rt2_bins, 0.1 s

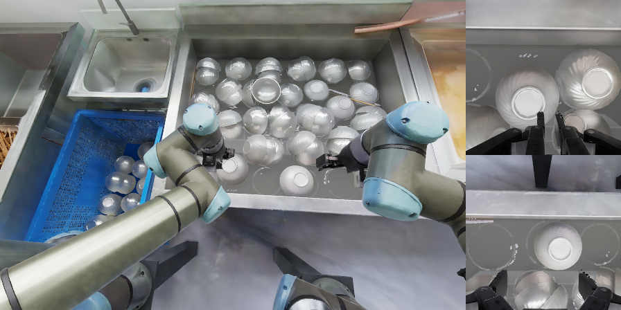R 415 -330 126, -1 0 -100, 0 100 0, 84. L 454 58 50, 0 -1 -100, 0 100 -1, 15. Camera 250 -44 726, 31 7 -95, 6 -100 -5

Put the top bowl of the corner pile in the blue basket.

0 128 128 128 128 128 128 11 128 124 121 125 127 127 91
